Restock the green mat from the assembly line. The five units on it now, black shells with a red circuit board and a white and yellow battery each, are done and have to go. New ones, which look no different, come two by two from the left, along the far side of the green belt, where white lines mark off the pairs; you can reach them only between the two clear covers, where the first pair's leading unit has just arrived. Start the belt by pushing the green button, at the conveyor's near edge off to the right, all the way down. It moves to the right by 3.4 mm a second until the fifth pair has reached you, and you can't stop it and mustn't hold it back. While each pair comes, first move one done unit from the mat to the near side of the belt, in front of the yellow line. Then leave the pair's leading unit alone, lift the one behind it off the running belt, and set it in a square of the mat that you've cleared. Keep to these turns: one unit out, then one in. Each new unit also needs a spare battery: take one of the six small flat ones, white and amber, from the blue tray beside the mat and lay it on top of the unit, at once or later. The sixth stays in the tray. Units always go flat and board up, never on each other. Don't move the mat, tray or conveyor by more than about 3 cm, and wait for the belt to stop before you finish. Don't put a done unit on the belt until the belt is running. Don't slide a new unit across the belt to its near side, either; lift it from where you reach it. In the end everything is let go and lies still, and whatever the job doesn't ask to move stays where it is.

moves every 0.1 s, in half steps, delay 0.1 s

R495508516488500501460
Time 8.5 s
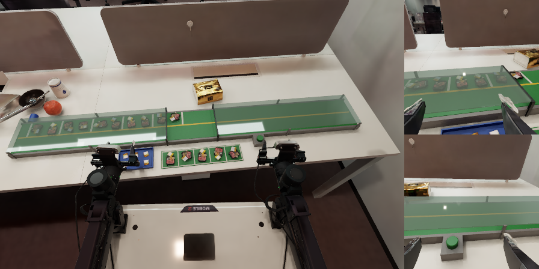C557 R569678362500509600600495501087 L419678355501508600600502499088

R488518529476498501460
R486510537470498502460
R486502537468498502460
R486504535466498502460
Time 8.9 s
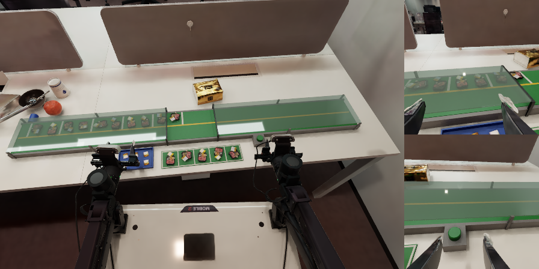C557 R567682367499528596600495503034 L419678355501508600600502499088

R488514531462496502474
R486520529460496502493
R485522527458494504500
R487522525458496502500
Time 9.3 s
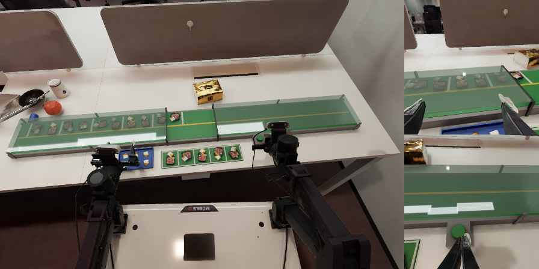C557 R565685373497552586600496506000 L419678355501508600600502499088

R487524523458496502500
R487528521456496500500
R487530519458494502500
R491520510472496501500
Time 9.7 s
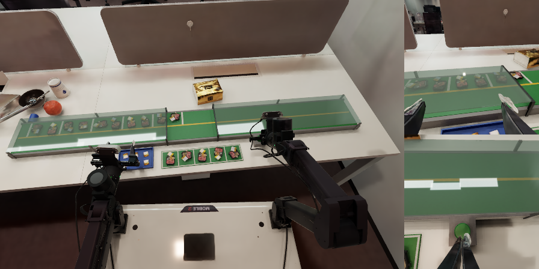C557 R562690379495575566600498509000 L419678355501508600600502499088

R494520502478496501500
R494520502480498501500
R494520504482496501500
R494516504484498501500
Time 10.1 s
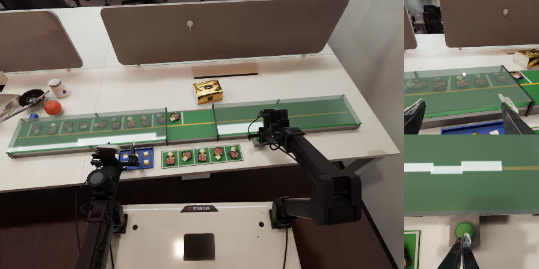C557 R561694380495583556599499510000 L419678355501508600600502499088

R496512502488498501500
R498512498492498500500
R498514496494498500500
R498514498494498500500
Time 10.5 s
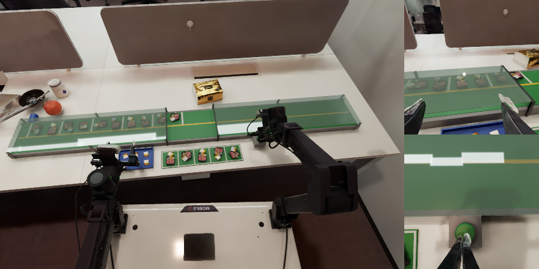C557 R561697380495586550599499511000 L419678355501508600600502499088

R498508498
hold
hold
hold
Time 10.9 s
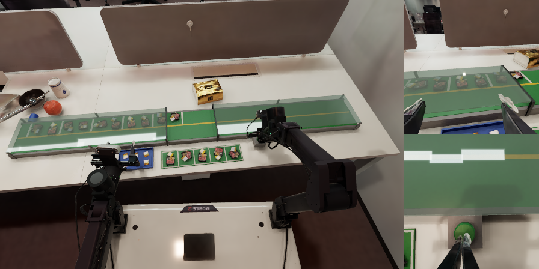C557 R561698380495587548599499511000 L419678355501508600600502499088

hold
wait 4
R498510504
R498520506502500502500
R500524506
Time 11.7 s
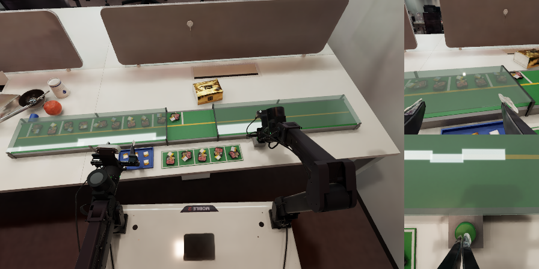C557 R561699380495587549599500511000 L419678355501508600600502499088

R498522506
R500514506
R500514504
R500516502
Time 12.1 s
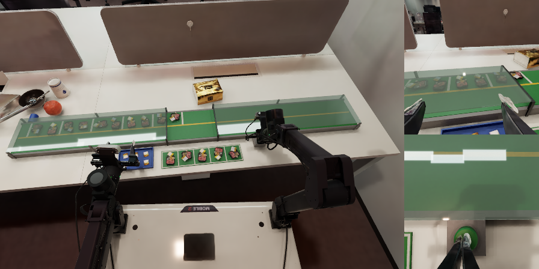C557 R561702381494587549599500512000 L419678355501508600600502499088

R500520500
R500522498
R502520494
R502518492
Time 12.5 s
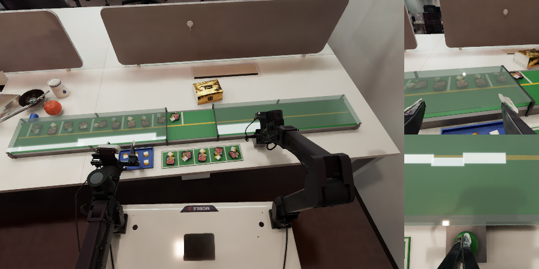C557 R560704382494586551599500512000 L419678355501508600600502499088

R500512494
R500510494
R500510494
R502510494
R502508494
R500508494
R500508496
R500506496
R500506494
R500506496
R502506496
R502506496
R500506496
R500506496
R500506496
R504484492498500500540
R511462491500502500540
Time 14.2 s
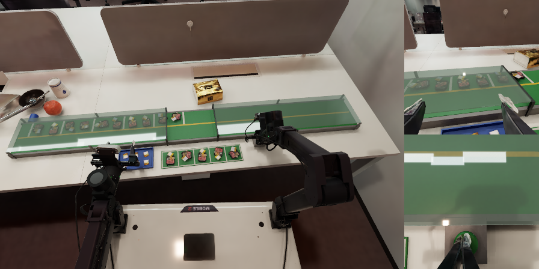C557 R560704381493586550599501512010 L419678355501508600600502499088

R529446481502510498540
R541434484508514498527
R553440479510518499514
R557448473510520499505
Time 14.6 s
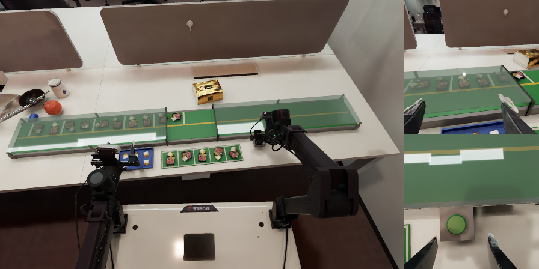C557 R567696376497586550600501504056 L419678355501508600600502499088

R560452471512522499500
R560456469512524499500
R560456469512524499500
R558456469510524497500
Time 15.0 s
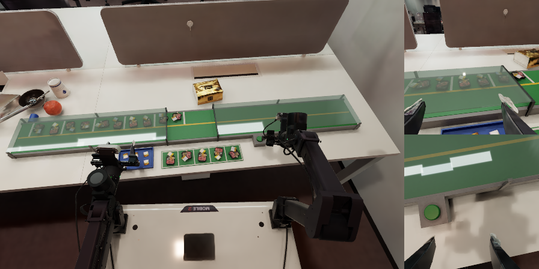C557 R577690371505584554600500491056 L419678355501508600600502499088

R558456469510524497500
R560456469512524497500
R560454471512522497500
R549456475510518497500
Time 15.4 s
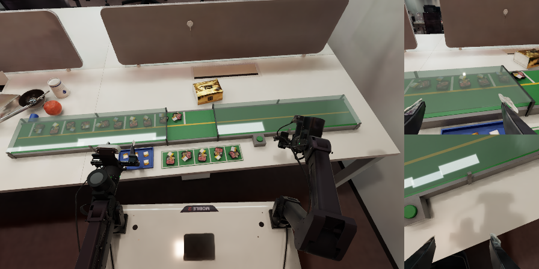C557 R589684364515581556597500474056 L419678355501508600600502499088

R535462484508510496500
R529466489508508496500
R526470491508506496500
R524470493508504496500
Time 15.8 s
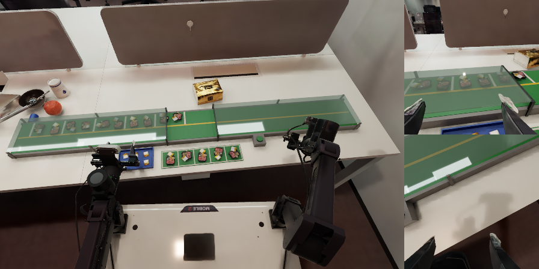C557 R596680359521580556594500465056 L419678355501508600600502499088

R518472495508502496500
R514472499508502496500
R514474499506502496500
R514474499506502496500
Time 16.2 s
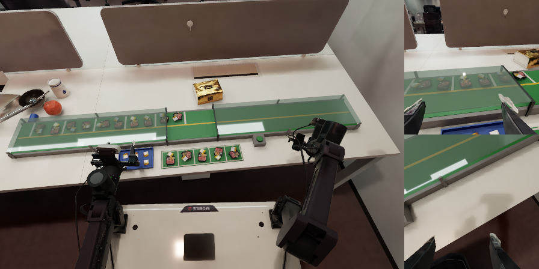C557 R599678357523579557593500462056 L419678355501508600600502499088

R514476499506502496500
R512476499506500496500
R510478503506500496500
R506480504506498496500
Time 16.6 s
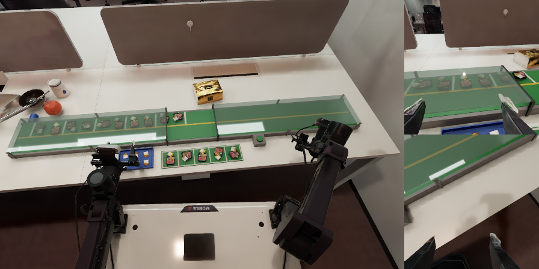C557 R601677356524579557592500460056 L419678355501508600600502499088

R502482506506498496500
R502482506506498496500
R502482506506500496500
R502482506506500496500
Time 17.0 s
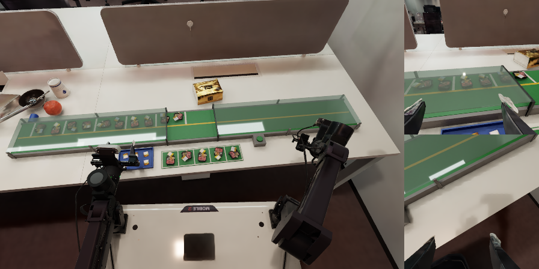C557 R601676356524579557592500461056 L419678355501508600600502499088

R504486506
R504490504
R502494502
R500496502
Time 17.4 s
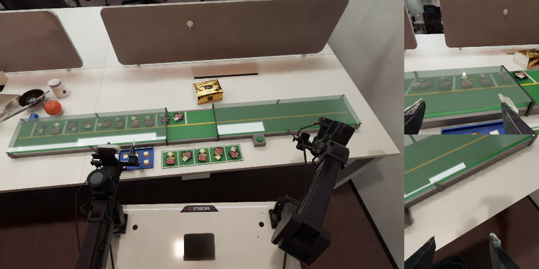C557 R602675356525577558592500461056 L419678355501508600600502499088

hold
hold
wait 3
L520512499490500499467
L540524500478500499467
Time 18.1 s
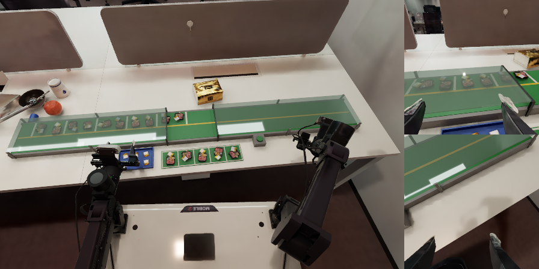C557 R602674356525577559592500461056 L420679355501509600600502499081

L548532499466496500480
L546522498464490500500
L542520498462490498500
L540520498462490498500
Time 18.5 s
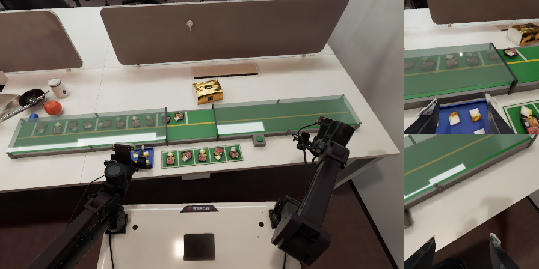C557 R602674356525577559592500460056 L431686355503532595600503496055

L542520498460490498500
L542522498460492498500
L542522498460492496500
L542524498458494496500
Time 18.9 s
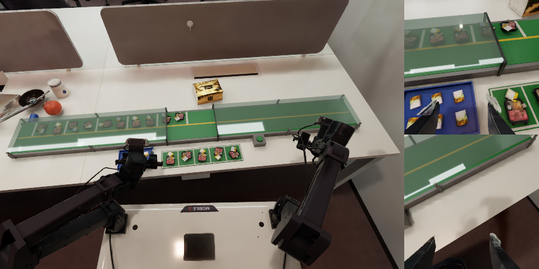C557 R602674356525577559592500460056 L440692354500557582600503498055

L548524497458496496500
L550526495458496498500
L552526495458496498500
L548524495460496498500
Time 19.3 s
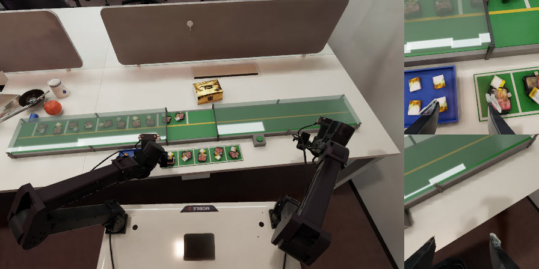C557 R602674356525577559592500460056 L450698354499580560600502500055

L532516494472498497500
L526512495480498499500
L526510497482498499500
L526508499484498499500
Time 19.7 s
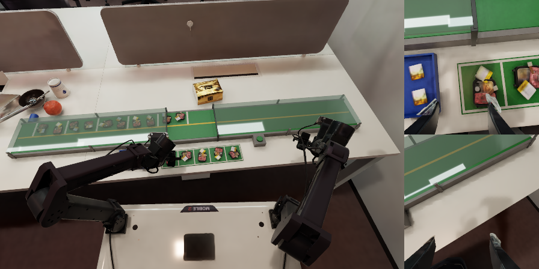C557 R602674356525577559592500460056 L456702353499589546600500501055

L520506497486498499500
L516504499490498499500
L514502499492500500500
L514500499494500500500
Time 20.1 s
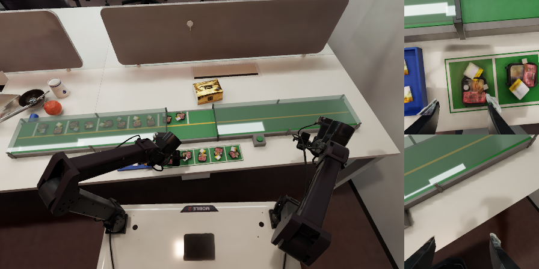C557 R602674356525577559592500460056 L460704353499592539600500502055

L516500499494500502500
L514502501494500502500
L510500501
L504496500
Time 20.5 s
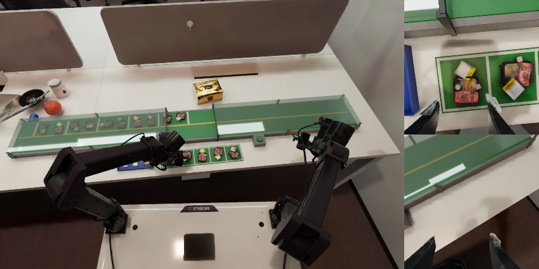C557 R602674356525577559592500460056 L462706352499593536600500502055

L502494500
L500494502
L500492502
L500494500
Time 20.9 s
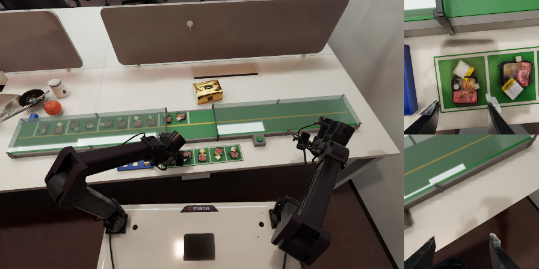C557 R602674356525577559592500460056 L462705352499593536600500502055

hold
hold
hold
hold
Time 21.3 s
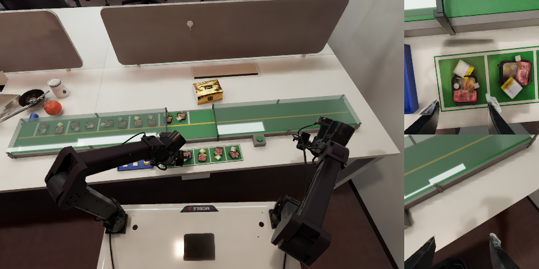C557 R602674356525577559592500460056 L462705352499593535600500502055

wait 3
L500510506494498500500
L499520512490496499500
L501526510490498497500
L504522506492500498500
L506512504494500498500
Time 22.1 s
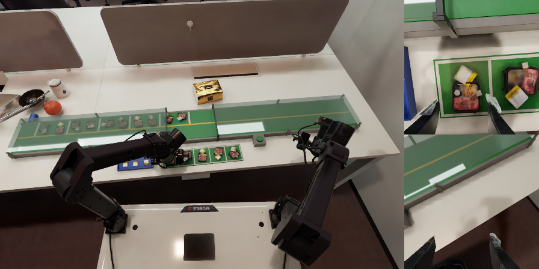C557 R602674356525577559592500460056 L462708354498595532600501504055

L504512502
L504516500
L502520500
L502522498
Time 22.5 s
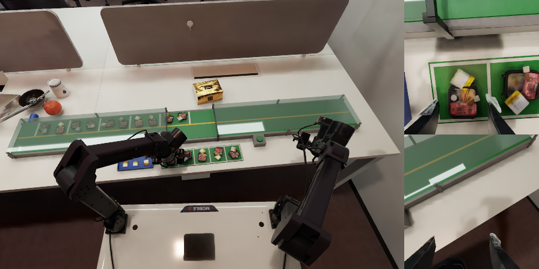C557 R602674356525577559592500460056 L463710355498595530600500505055

L502516498
L502510498
L500506498
L500506496
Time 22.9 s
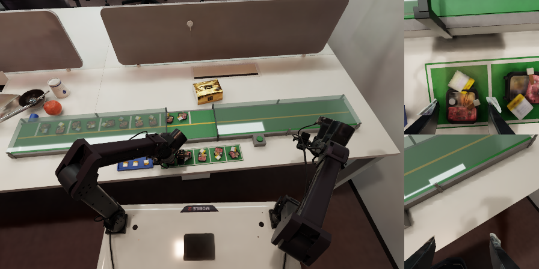C557 R602674356525577559592500460056 L463711355498595531600500505055

L500506496
L502506496
L502504498
hold
hold
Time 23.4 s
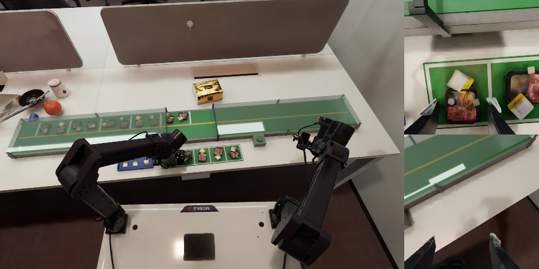C557 R602674356525577559592500460056 L463712355499595530600500504055

L500502500498500500467
L500500500498500500467
L500500500500500500480
L500498500500500500487
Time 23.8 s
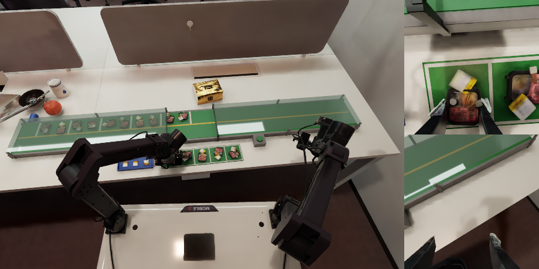C557 R602674356525577559592500460056 L463712355499596529600500504036

L500500500500500500487
L500500500500500500487
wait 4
L500478500
L500456500
L500436502500492498490
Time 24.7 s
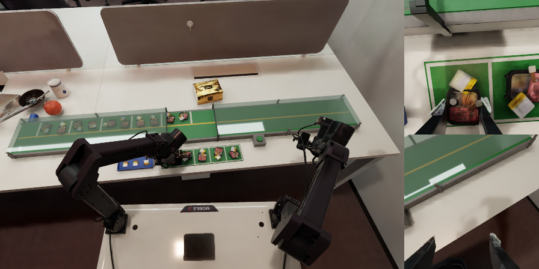C557 R602674356525577559592500460056 L463709355499596529600500504036

L498430504500486500490
L503438516500482500490
L508444530500480502490
L513468549500478502490
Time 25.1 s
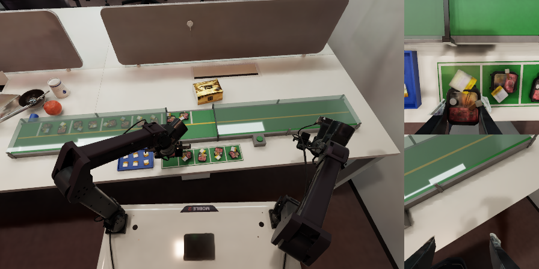C557 R602674356525577559592500460056 L464698358498596529599498511036

L515486559500478504490
L517498563500476504490
L519500565502476502490
L519504565502476500490
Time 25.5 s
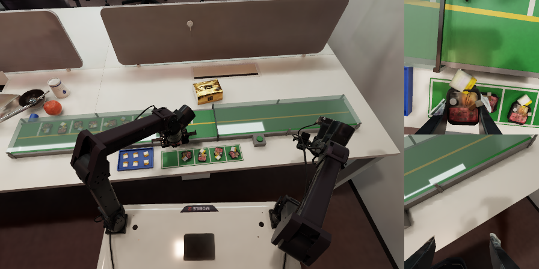C557 R602674356525577559592500460056 L469695369494596528597499524036

L519504565502478502490
L508502540500486502490
L504508532500488502490
L508512532500488502490
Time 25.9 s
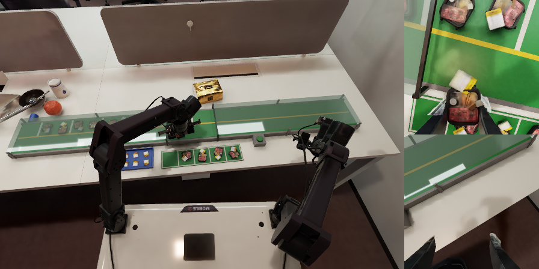C557 R602674356525577559592500460056 L472696380491596527593499536036

L512514537502488502490
L505518524502492502490
L499518516502494502490
L499516514
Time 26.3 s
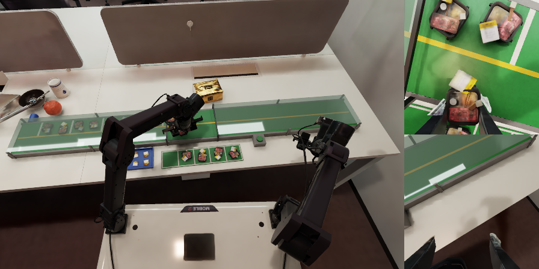C557 R602674356525577559592500460056 L474699384489596526592499540036

L499514512
L499508510504496500490
L500508508
L498514504
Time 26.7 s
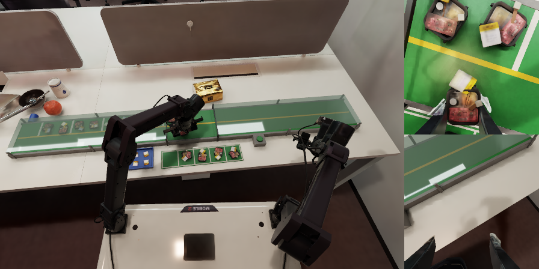C557 R602674356525577559592500460056 L475702386489596526591499541036

L496518504
L496512504
L498506504
L498502502
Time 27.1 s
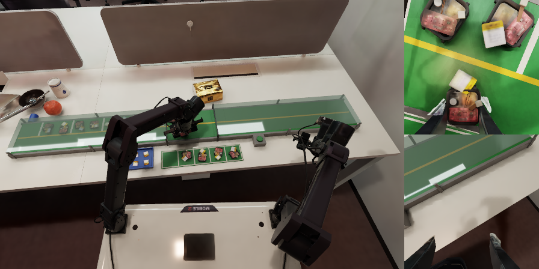C557 R602674356525577559592500460056 L475704386489596526591499541036

hold
L496500502
L496500502
L500500502502498502520
L504500502500500502520
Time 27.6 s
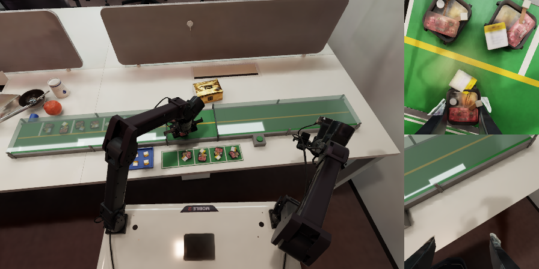C557 R602674356525577559592500460056 L474704386489596527591499542038

L506500502500500500514
hold
hold
hold
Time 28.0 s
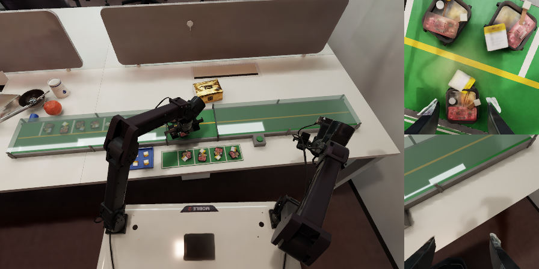C557 R602674356525577559592500460056 L475705386488596527591499542055

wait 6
L496482508500504500500
L493466518500506500500
L488468529498522500500
L482480535496534502500
L482492535494542502500
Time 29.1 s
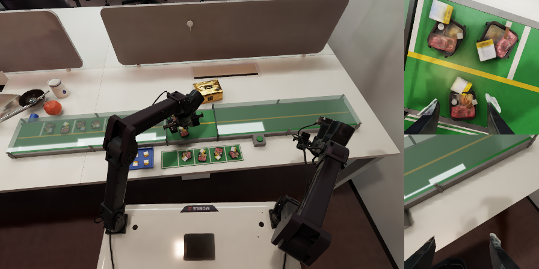C557 R602674356525577559592500460056 L474699391492596528595499532055

L486494533494546502500
L490496532494548500500
L490498530494546500500
L493498518496530500500
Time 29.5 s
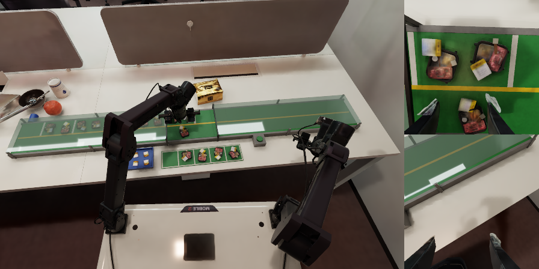C557 R602674356525577559592500460056 L471698397498597526600499510055

L495498516498524502500
L497498516498522502500
L495498516498522500500
L493498514498518500500
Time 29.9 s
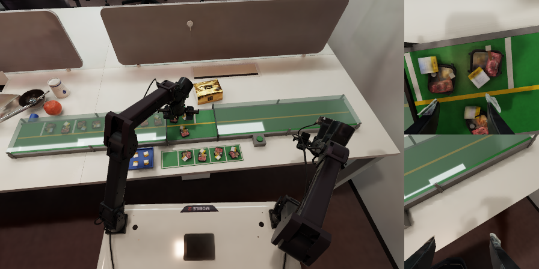C557 R602674356525577559592500460056 L471698400501597524600500494055

L493498514498516500500
L495498514498514500500
L495498514498514500500
L498500508498510498500
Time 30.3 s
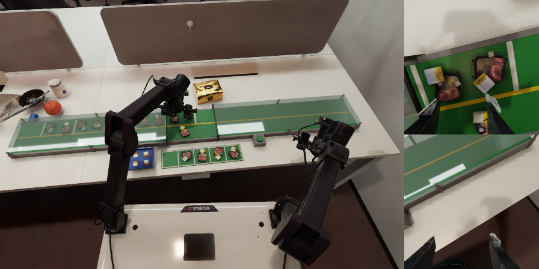C557 R602674356525577559592500460056 L469697403503597523599501486055

hold
hold
hold
hold
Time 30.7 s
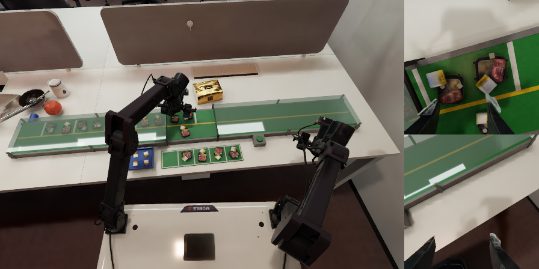C557 R602674356525577559592500460056 L469697404504597522598500483055

hold
hold
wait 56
L502512506
L503522510500498500500
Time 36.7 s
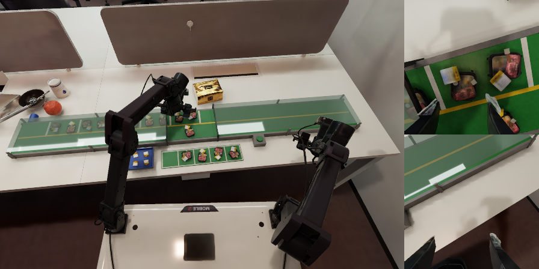C557 R602674356525577559592500460056 L469697404505597522598499482055

L505526510
L506520508500496500500
L504512506
L502512504
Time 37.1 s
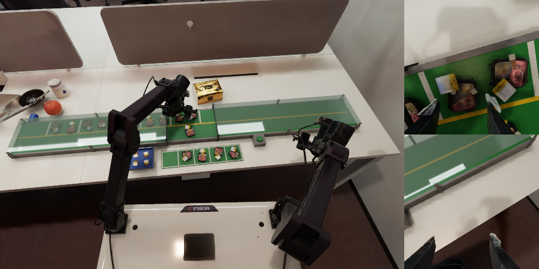C557 R602674356525577559592500460056 L469702405504598522599499483055

L502510504
L502514504
L500516502
L500514502
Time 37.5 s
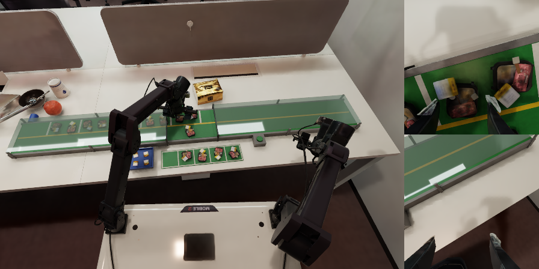C557 R602674356525577559592500460056 L470704406505597522599499483055

L500508502
hold
hold
hold
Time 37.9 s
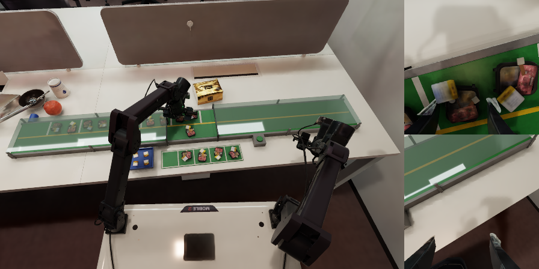C557 R602674356525577559592500460056 L470705406505597522599499483055

hold
L500502500500498502467
L500502500500498502467
L502500500500500502480
L502498500500500500487
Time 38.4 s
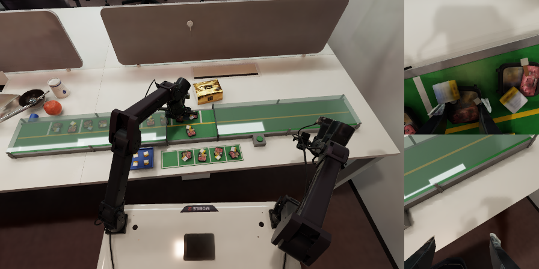C557 R602674356525577559592500460056 L470705406504597522599500484036

L500498500500500500487
L500498500500500500487
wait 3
L500478496
L499456490
L496452468
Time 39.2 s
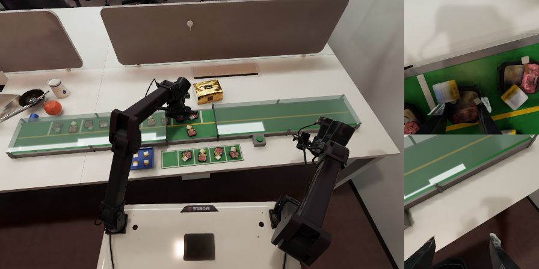C557 R602674356525577559592500460056 L470704406503598522599500484036

L491454445
L490468431
L490482429
L490490431
